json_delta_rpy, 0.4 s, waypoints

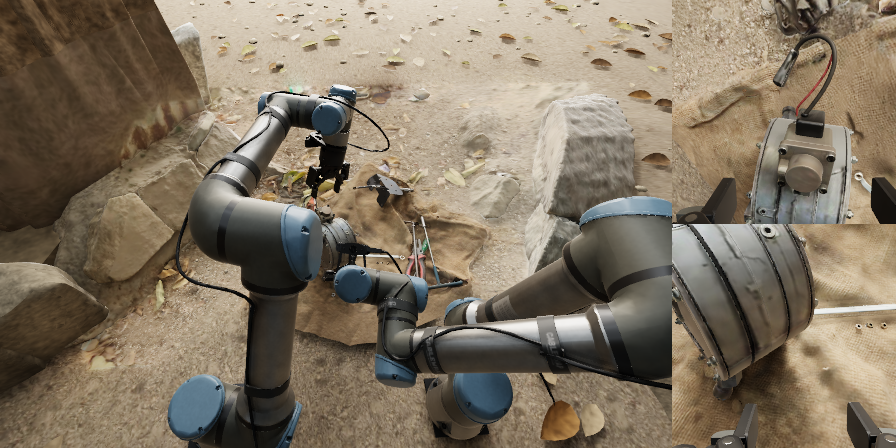R 336 -47 127, 54 -8 -84, -15 -99 0, 62. L 571 20 231, -29 19 -94, 54 -78 -33, 88. Camera -121 22 964, 62 -3 -79, -5 -100 0

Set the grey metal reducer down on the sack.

{"right": {"position": {"x": -0.5, "y": -2.4, "z": 3.0}, "rotation": {"roll": -0.3, "pitch": 0.1, "yaw": 0.6}}, "left": {"position": {"x": 4.4, "y": 11.2, "z": 29.2}, "rotation": {"roll": 0.0, "pitch": -0.2, "yaw": -0.1}}}
